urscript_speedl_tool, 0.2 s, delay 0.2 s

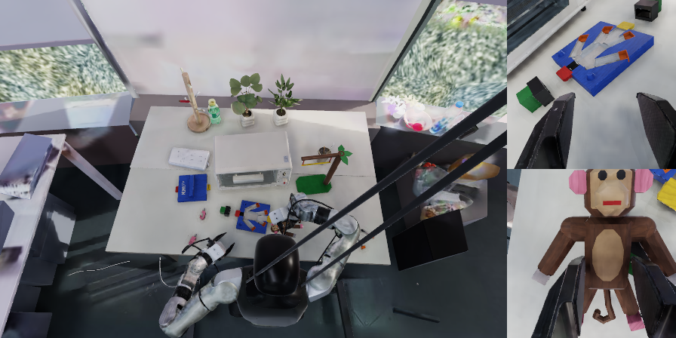R 125 1061 321, -17 97 -18, -32 11 94, 32. L -106 1068 259, 62 35 70, 63 31 -71, 44. Camera 1137, -1 88 47, 100 1 0

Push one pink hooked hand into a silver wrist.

speedl(in_tool([0.000, 0.000, 0.000, 0.00, 0.00, 0.00]), a=5) # right
rq_move(255) # right
speedl(in_tool([-0.062, -0.067, -0.083, 0.20, -0.25, -0.36]), a=5) # left
rq_move(118) # left
